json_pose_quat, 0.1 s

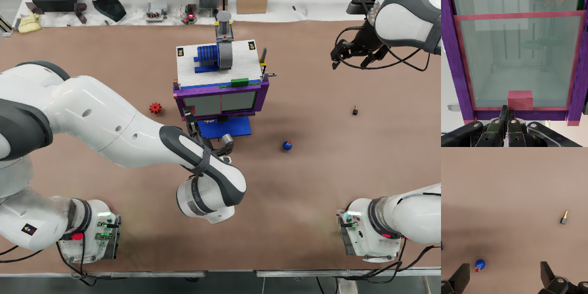R 445 -388 331, 0 0 -100, 1 -100 0, 86. L 314 136 285, 93 36 4, 4 1 -100, 1. Camera -51 23 935, 35 0 -94, 0 -100 -1
{"right": {"position": [0.445, -0.388, 0.331], "rotation": [0.001, -1.000, -0.005, 0.000], "gripper": 0.086}, "left": {"position": [0.314, 0.136, 0.285], "rotation": [0.593, -0.572, 0.392, -0.410], "gripper": 0.001}}

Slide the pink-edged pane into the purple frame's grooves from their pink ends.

{"right": {"rotation": [0.001, -1.000, -0.005, 0.001]}, "left": {"position": [0.314, 0.129, 0.272], "rotation": [0.581, -0.577, 0.406, -0.406], "gripper": 0.000}}
